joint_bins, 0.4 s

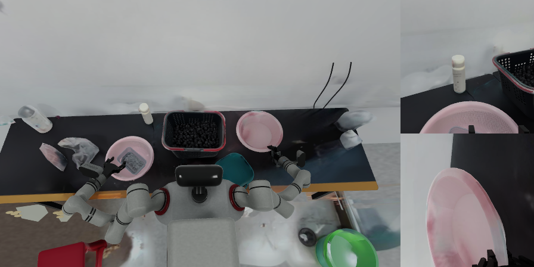R joints -2 103 -47 -56 -98 -69 182, 366 -452 102, 79 25 -57, -54 -17 -82, 15. L joints 19 -102 22 99 89 105 -118, 248 421 281, 78 -31 -54, -38 -92 -3, 63. Camera -191 9 1435, 45 -2 -89, -4 -100 0

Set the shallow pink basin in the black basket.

114 119 125 44 122 103 204 0 128 128 128 128 128 128 128 255
